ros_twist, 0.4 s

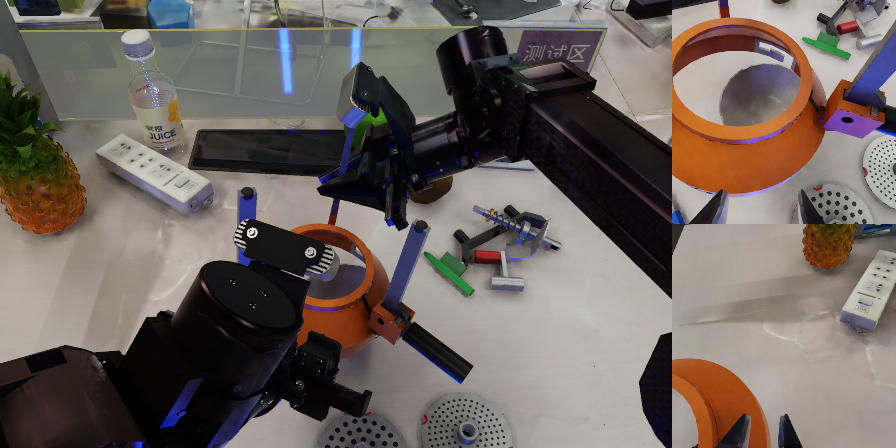R 483 -26 181, 6 87 -48, 99 -13 -11, 14. L 313 5 173, 68 -32 -66, -43 -90 0, 32. Camera 71 -26 604, 65 -1 -76, -1 -100 0

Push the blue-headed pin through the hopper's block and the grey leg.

right_twist: {linear: {x: -0.002, y: 0.001, z: 0.003}, angular: {x: 0.02, y: 0.00, z: 0.02}}
right_gripper: {position: 0.000}
left_twist: {linear: {x: -0.007, y: 0.077, z: -0.086}, angular: {x: 0.00, y: -0.08, z: 0.44}}
left_gripper: {position: 0.033}
